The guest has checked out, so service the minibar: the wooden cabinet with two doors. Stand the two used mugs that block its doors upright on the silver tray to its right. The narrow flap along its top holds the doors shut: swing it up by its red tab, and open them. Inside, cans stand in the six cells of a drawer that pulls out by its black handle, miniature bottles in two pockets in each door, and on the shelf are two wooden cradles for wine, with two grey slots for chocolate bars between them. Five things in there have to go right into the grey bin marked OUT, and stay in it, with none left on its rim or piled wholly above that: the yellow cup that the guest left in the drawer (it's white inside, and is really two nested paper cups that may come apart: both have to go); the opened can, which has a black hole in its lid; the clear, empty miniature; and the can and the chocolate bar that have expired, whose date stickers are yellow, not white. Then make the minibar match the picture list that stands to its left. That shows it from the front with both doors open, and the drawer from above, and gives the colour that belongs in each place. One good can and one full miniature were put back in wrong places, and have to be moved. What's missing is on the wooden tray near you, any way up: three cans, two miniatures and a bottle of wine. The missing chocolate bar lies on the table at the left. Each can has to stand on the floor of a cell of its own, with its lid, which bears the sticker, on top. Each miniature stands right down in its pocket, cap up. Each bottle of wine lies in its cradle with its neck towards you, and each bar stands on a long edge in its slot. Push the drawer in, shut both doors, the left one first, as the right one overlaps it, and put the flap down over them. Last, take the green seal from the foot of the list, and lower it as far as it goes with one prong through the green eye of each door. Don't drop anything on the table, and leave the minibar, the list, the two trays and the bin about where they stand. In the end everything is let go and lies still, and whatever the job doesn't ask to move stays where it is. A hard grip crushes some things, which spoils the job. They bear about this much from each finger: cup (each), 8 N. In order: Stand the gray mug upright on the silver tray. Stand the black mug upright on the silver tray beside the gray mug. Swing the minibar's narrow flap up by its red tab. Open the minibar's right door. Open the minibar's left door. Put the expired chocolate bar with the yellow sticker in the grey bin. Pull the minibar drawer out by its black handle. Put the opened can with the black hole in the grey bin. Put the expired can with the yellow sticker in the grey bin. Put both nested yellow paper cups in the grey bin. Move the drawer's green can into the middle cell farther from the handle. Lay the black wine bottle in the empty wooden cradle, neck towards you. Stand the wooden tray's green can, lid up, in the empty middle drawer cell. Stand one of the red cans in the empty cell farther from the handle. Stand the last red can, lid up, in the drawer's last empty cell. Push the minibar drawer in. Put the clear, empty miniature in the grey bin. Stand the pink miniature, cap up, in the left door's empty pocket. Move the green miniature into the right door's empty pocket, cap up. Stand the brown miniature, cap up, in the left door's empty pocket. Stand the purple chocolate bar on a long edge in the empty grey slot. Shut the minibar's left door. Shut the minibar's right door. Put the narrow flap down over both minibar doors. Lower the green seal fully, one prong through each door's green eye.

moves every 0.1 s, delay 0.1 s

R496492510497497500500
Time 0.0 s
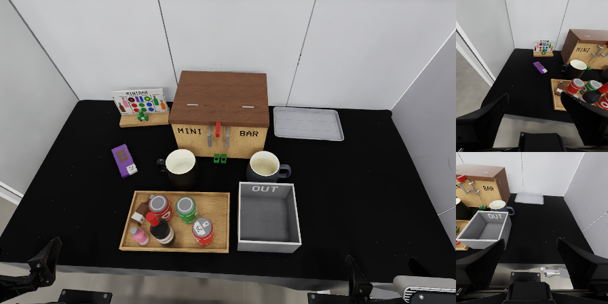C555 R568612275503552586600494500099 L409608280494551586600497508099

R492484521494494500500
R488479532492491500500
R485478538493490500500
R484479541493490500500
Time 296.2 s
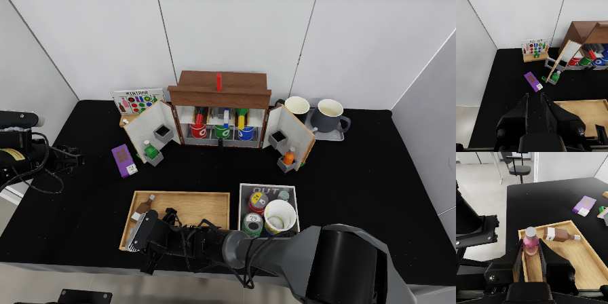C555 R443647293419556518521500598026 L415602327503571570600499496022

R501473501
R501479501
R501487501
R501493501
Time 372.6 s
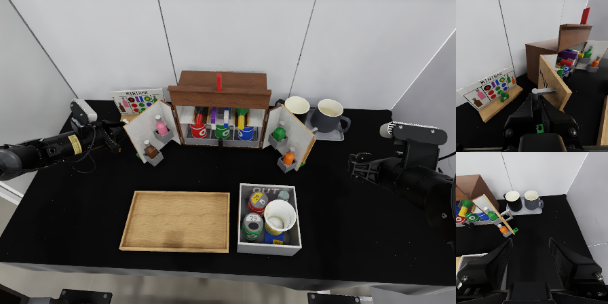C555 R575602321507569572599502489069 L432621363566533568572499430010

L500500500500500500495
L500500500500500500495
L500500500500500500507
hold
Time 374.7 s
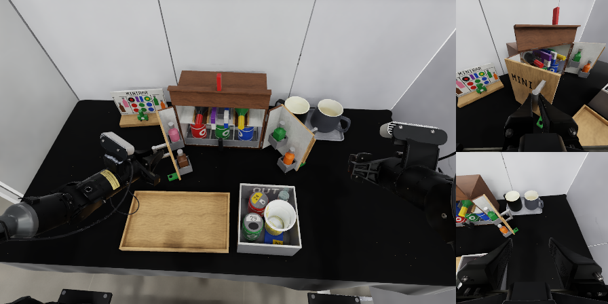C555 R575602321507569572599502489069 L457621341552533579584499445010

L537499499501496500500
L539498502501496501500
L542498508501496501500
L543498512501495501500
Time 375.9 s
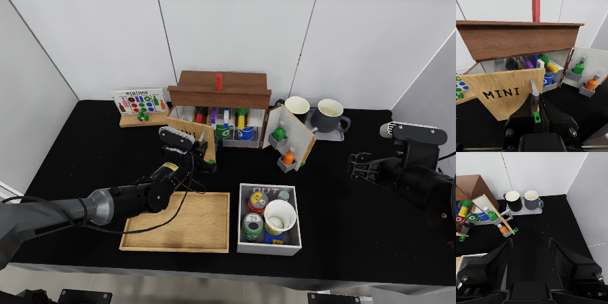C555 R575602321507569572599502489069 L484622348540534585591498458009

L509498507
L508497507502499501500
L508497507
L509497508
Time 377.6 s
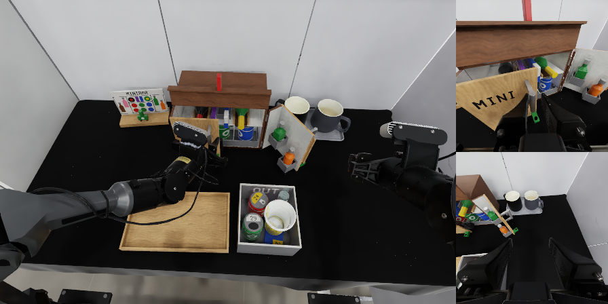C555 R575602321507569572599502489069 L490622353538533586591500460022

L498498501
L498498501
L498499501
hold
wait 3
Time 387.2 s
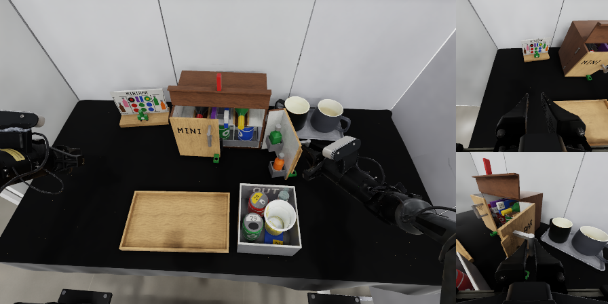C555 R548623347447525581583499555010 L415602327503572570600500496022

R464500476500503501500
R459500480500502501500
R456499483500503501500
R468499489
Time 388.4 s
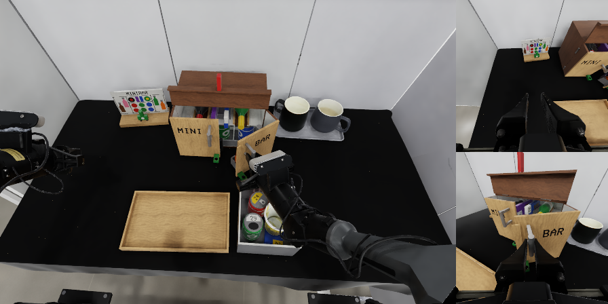C555 R512623341461526588591499541010 L415602327503572570600500496022

R471497519501505500500
R473497519501504500500
R481497514501503501500
R485497513501503501500
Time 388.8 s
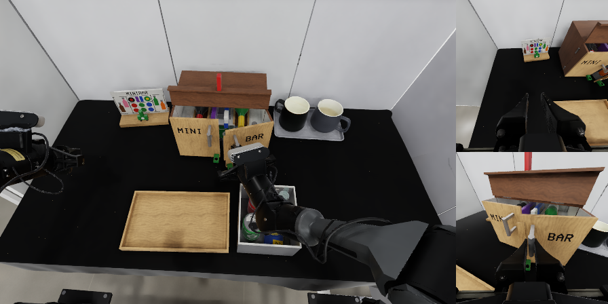C555 R504623346466526590593499536010 L415602327503572570600500496022

R487497512
R488497512501502500500
R491497509
R492497508
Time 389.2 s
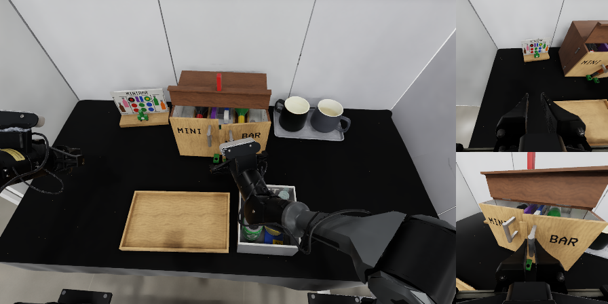C555 R500623350468526591594499533010 L415602327503572570600500496022

R492497508
R492497508501501500500
R491497508
R493497507
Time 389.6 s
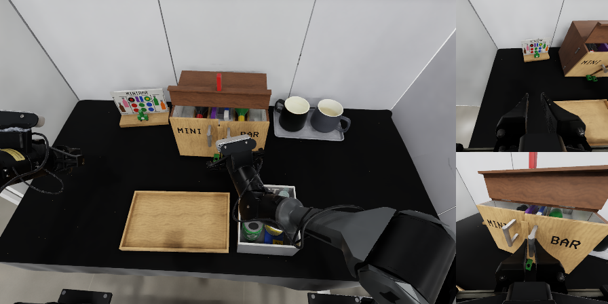C555 R499623352469526592595499532010 L415602327503572570600500496022

R494498505
R496498503
R496497502
R497498502
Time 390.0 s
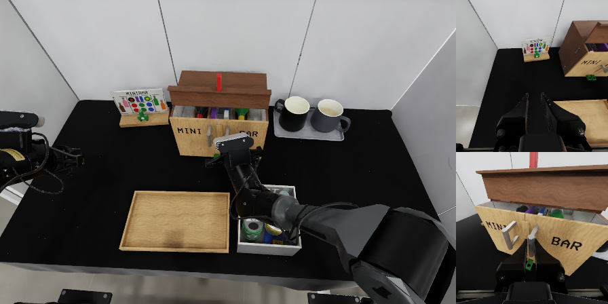C555 R498623353470526592595499531010 L415602327503572570600500496022

R497498501
R497497501501500500514
R497498501501500500514
R498498501500500500508
hold
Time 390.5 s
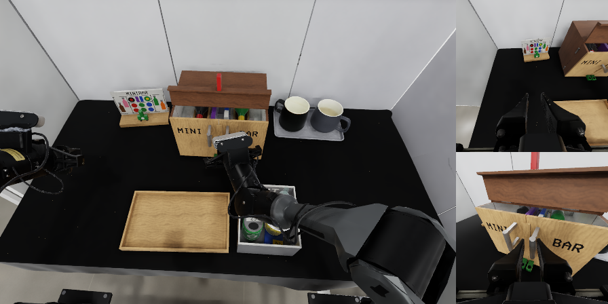C555 R497623354470525592595498531022 L415602327503572570600500496022

hold
hold
hold
hold
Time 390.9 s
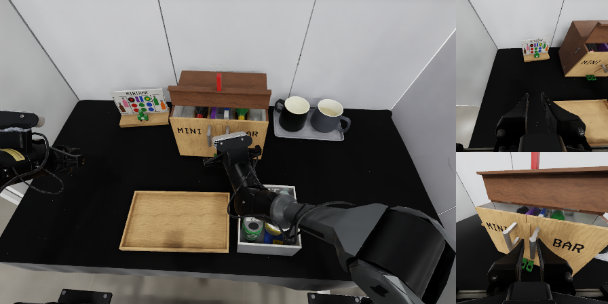C555 R497623354470525592595498531022 L415602327503572570600500496022

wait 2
R505496486
R509493473
R499491465501495500500
R488489465501490499500
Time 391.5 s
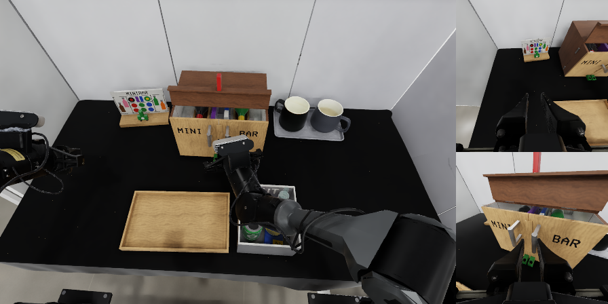C555 R497621349469526591595499533022 L415602327503572570600500496022

R484490473502489499500
R475491479501487499500
R468492483499485500500
R465492484498484500500
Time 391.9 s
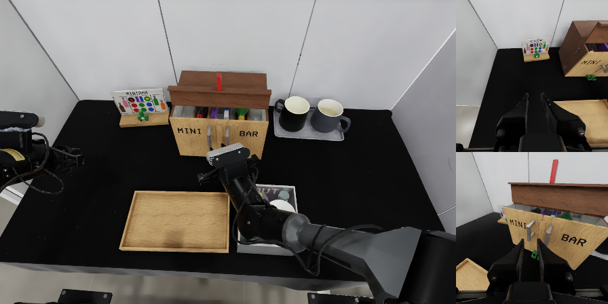C555 R491618341458525587590498544022 L415602327503572570600500496022

R462487485497484503500
R460485485496484505500
R463485487495485505500
R463485487492485505500
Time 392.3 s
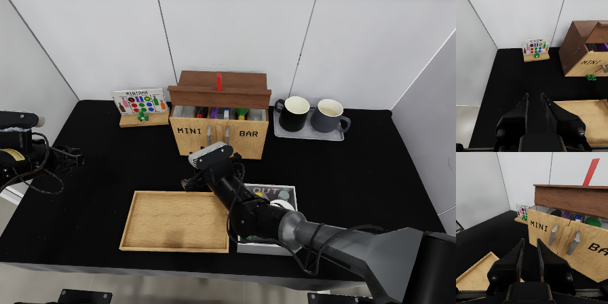C555 R478615336443527577581503559022 L415602327503572570600500496022

R462484488489485505500
R468488490489488504500
R470486495486490499500
R471484498483491495500
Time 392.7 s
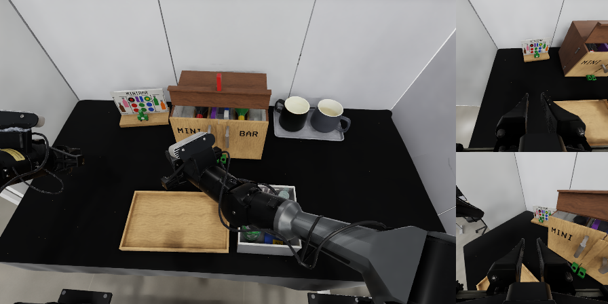C555 R466609332430531564570514570022 L415602327503572570600500496022

R478487501485493493500
R496492511489502490500
R509495523491511486500
R520494534493519484500
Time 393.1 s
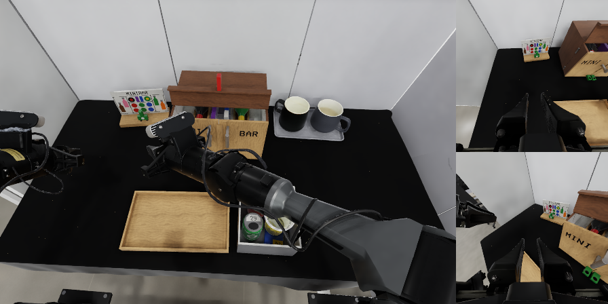C555 R459604332428544554566520572022 L415602327503572570600500496022

R526491539495522485500
R532490538497524488500
R534490537499525490500
R526495527499518494500
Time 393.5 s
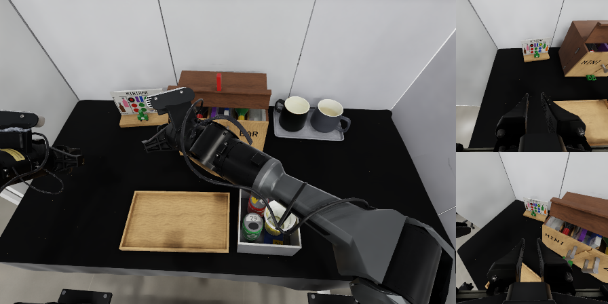C555 R466600343449557564583512555022 L415602327503572570600500496022

R527492526501519496500
R530490527502520496500
R525491522502517497500
R528489523503518497500
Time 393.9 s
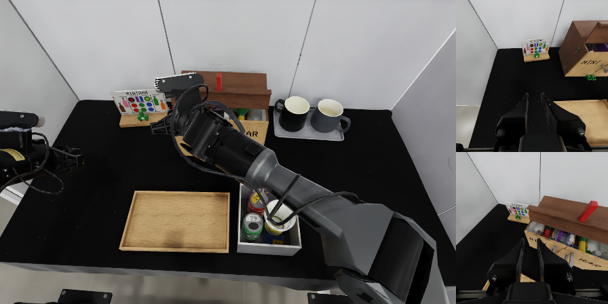C555 R474596350466558574592507537022 L415602327503572570600500496022

R531486525504520497500
R527489521504517498500
R528489520505516498500
R526490518505515499500
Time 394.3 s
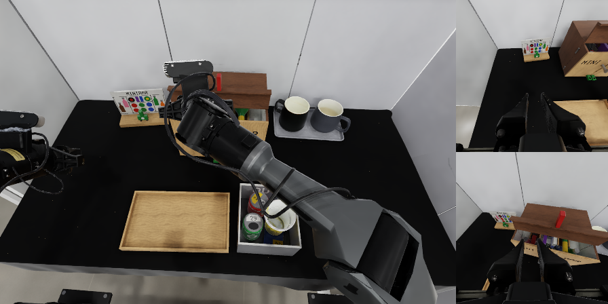C555 R481592355481556580598503521022 L415602327503572570600500496022

R525490518505514499500
R523490516505513499500
R520492514504511499500
R517494513504509499500
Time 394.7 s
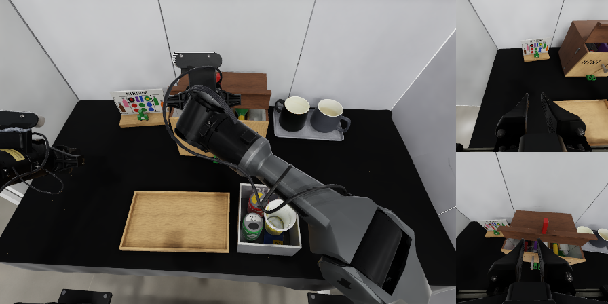C555 R487588359492552585600501509022 L415602327503572570600500496022

R515495511503507499500
R514496510503507499500
R514496510503507499500
R513496510503507499500
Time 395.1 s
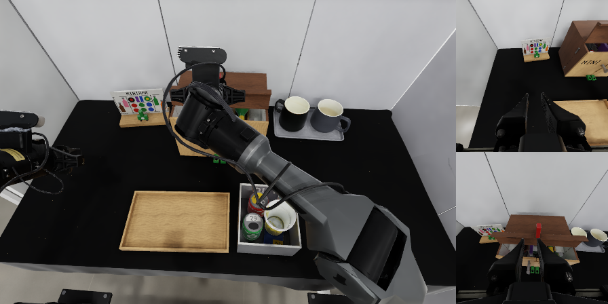C555 R490586361497550587600500503022 L415602327503572570600500496022

R513496509503506499500
R511498508502505499500
R509499506501504499500
R507500505501503499500
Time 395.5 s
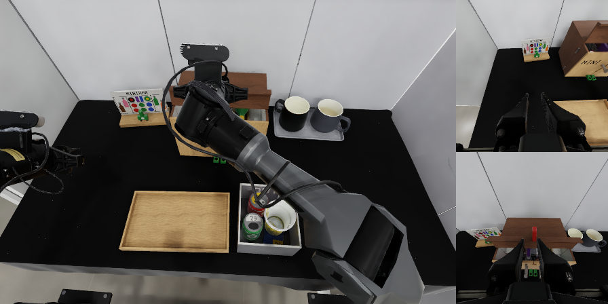C555 R492585362501548588600500500022 L415602327503572570600500496022

R506500505
R506500505
R506500505
R505500504
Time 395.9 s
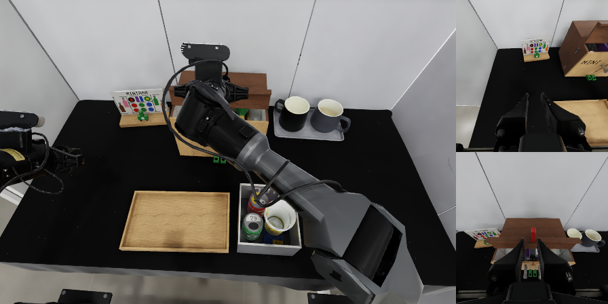C555 R493585363502548588600499499022 L415602327503572570600500496022

R503500502
hold
hold
hold
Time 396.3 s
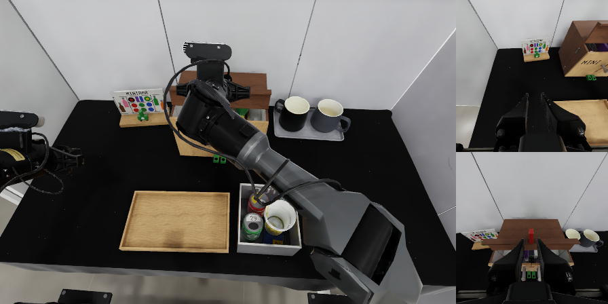C555 R494585364503547588600499497022 L415602327503572570600500496022

hold
R500504507
R500507513
R500508516
R498506513
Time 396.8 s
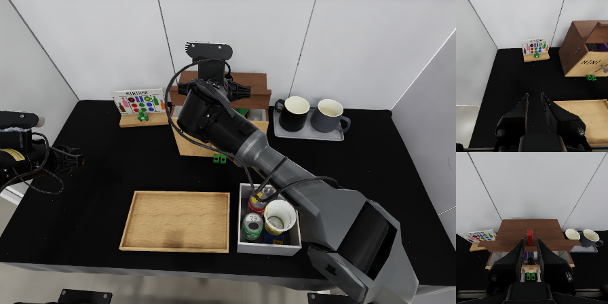C555 R495587366505548588600499496022 L415602327503572570600500496022

R496504510
R495503508
R495503508500497501500
R495504508500497501500
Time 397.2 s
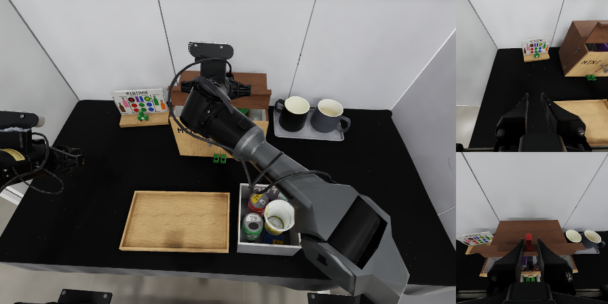C555 R495589370505547588600498495022 L415602327503572570600500496022

R495504508
R495504508
R495502506
R496500503
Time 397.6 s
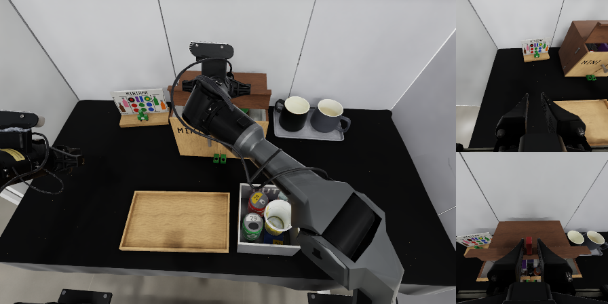C555 R495590372505548588600499495022 L415602327503572570600500496022

R496499501
R495499500500497500495
R495499500500498501495
R495499500500498501490
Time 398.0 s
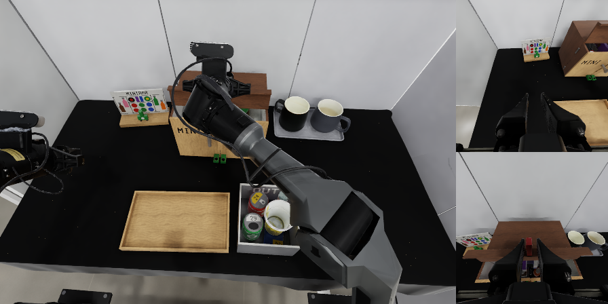C555 R495590373505548588600499496020 L415602327503572570600500496022

R496499500500498501491
R498500500500498500493
R499500500500499500495
R499500500500500500495
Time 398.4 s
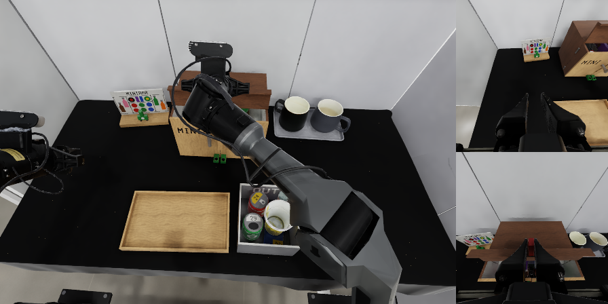C555 R494590373503548588600499497010 L415602327503572570600500496022

R500500500500500500495
R500500500500500500495
R499500500500500500505
hold
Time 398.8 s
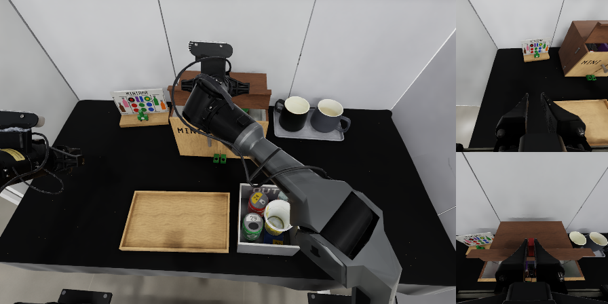C555 R494590373503548588600499497010 L415602327503572570600500496022

hold
hold
R499501489
R498503479
R499507470
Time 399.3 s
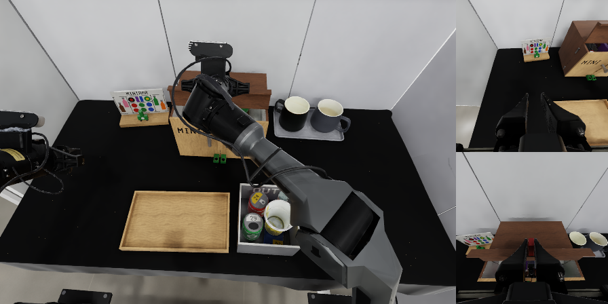C555 R494590372503547588600499497010 L415602327503572570600500496022

R499511463
R498517461
R498522462
R498527466
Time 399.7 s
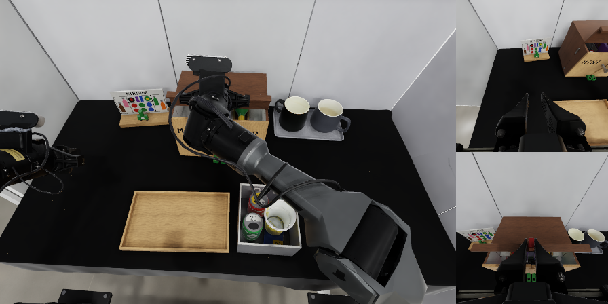C555 R494592364502545589600499498010 L415602327503572570600500496022

R498531468
R499536473497501500500
R499538477496501500500
R500533482496501500500
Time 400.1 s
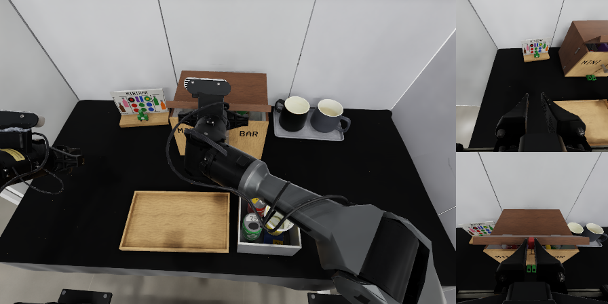C555 R494597356502544590600499498010 L415602327503572570600500496022

R500533487496501499500
R500535489496501499500
R500536490495501499500
R500537490494501499500
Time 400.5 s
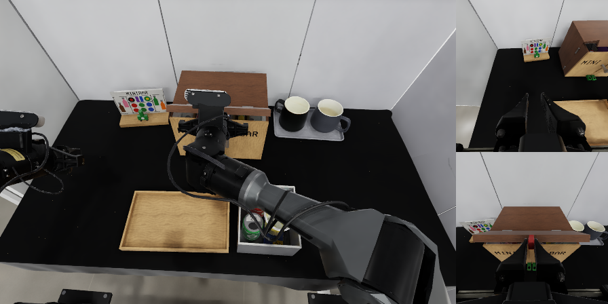C555 R493600354502542591600499498010 L415602327503572570600500496022

R500535491494501499500
R500536493494501499500
R500536494494501499500
R500538494493501499500
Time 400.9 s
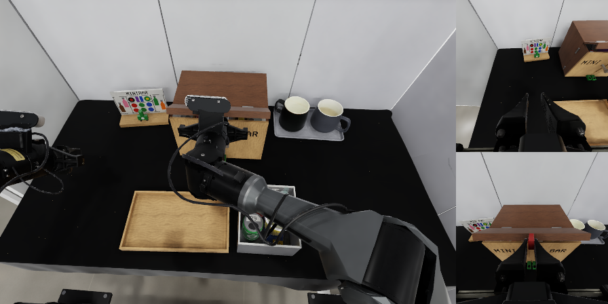C555 R493602353502541591600499498010 L415602327503572570600500496022

R499539494493501499500
R499537495493501499500
R499536496493501499507
R499535496493500499500
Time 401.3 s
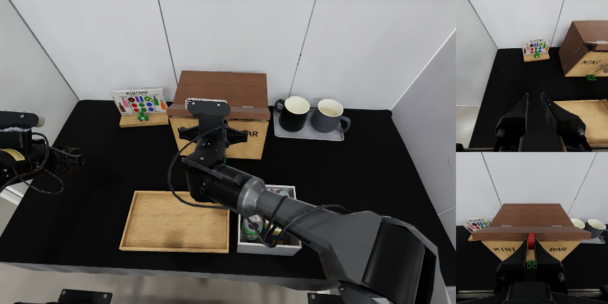C555 R493603353502541591600499498010 L415602327503572570600500496022

R499535496493501499500
R499531497494501499500
R499525498495501499500
R499522499496500499514
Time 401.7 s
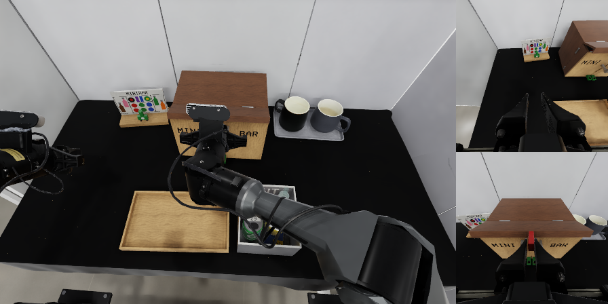C555 R493607352502544590600499498010 L415602327503572570600500496022

R499522499496500499514
R501518499497500499509
R504505499
R504497500
